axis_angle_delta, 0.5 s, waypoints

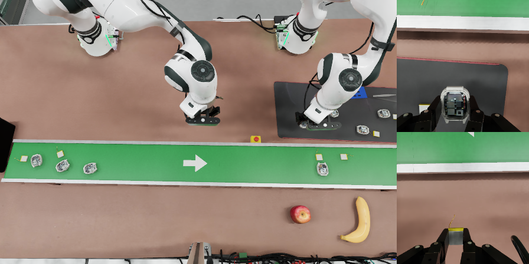R 463 29 122, 0 0 -100, -1 -100 0, 24. L 468 477 75, -1 2 -100, 1 -100 -2, 42. Camera 859 22 1055, -33 -1 -94, 0 100 -2

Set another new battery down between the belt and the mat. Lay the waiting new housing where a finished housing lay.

right position: -1.7 7.1 -5.8; rotation: 0.21 0.08 0.97 0.9; gripper: 0.0
left position: 1.1 5.7 -1.6; rotation: -0.77 -0.58 -0.26 1.3; gripper: 0.1
